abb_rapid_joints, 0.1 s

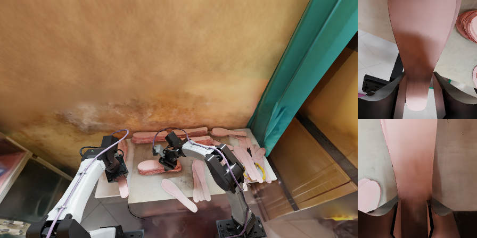R joints 36 121 83 -28 -36 -35, 320 57 21, -7 67 -74, 97 -11 -20, 27. L joints -2 80 66 -65 -6 -26, 244 269 127, 20 10 -97, 41 -91 -1, 38. Camera -52 -11 834, 68 -4 -74, -9 -100 -3
T_ROB_R: MoveAbsJ [35.7,121.1,83.3,-27.7,-36.0,-35.3], vmax, fine, tool0;
T_ROB_R: g_MoveTo 27.4;
T_ROB_L: MoveAbsJ [-1.9,80.1,66.1,-64.6,-6.2,-25.6], vmax, fine, tool0;
T_ROB_L: g_MoveTo 37.8;

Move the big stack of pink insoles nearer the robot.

T_ROB_R: MoveAbsJ [35.8,120.4,81.5,-25.7,-37.1,-35.3], vmax, fine, tool0;
T_ROB_R: g_MoveTo 0.0;
T_ROB_L: g_MoveTo 0.0;
